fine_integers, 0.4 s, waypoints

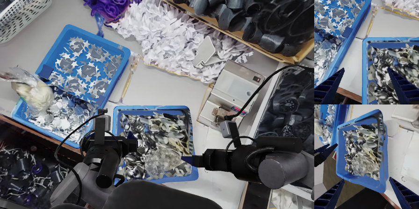R 280 -82 127, 7 67 -74, 28 -72 -63, 96. L 293 170 95, 64 11 -76, 24 -97 6, 95. Camera 128 -9 1140, 26 7 -96, 26 -96 0
28030,-8245,12693,-23913,-3095,-2156,9634,29250,16969,9508,-29006,-3864,-10761,9463

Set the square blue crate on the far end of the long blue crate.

28649,-7836,9757,-23855,-3071,-2154,7464,29290,17005,8309,-29001,-3961,-10785,6624
